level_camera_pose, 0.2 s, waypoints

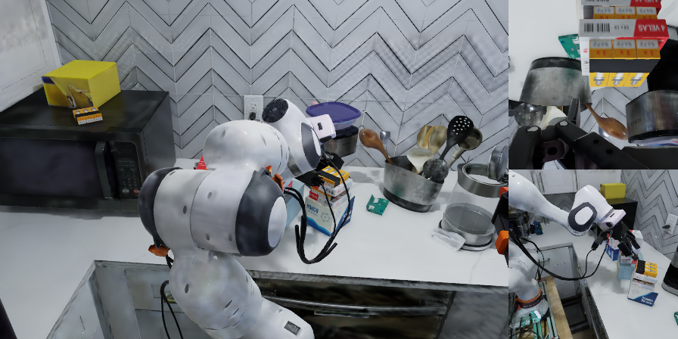R 216 577 1009, 49 71 51, -72 0 69, 88. Camera 835, 0 51 86, 100 -1 0
R554644502549571551428500569088

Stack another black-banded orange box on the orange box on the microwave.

R559652507549571551428500569088
